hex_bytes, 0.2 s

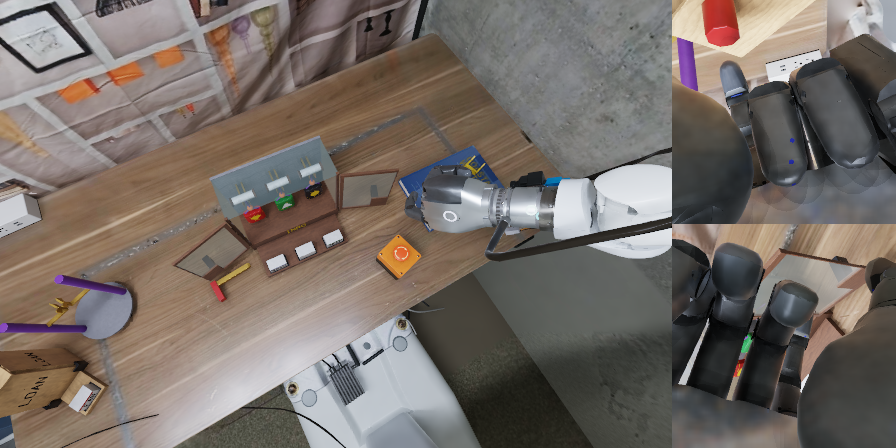R 179 523 245, 1 67 74, 100 1 -1, 42, tips -53 -133 240, -50 -187 240, -11 -127 172, 11 -127 167, 23 -134 139. L -581 542 -127, 1 98 20, -78 -12 61, 41, tips -75 139 221, -75 192 222, -32 148 128, -13 151 125, 2 166 111. Camera 776, 0 94 33, 100 0 0

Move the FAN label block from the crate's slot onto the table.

8008008008008008008B28008008008008008008008008008008008008008008007D777181B77F8EB9606D37F07E38027EF827801800800800800800800800800800
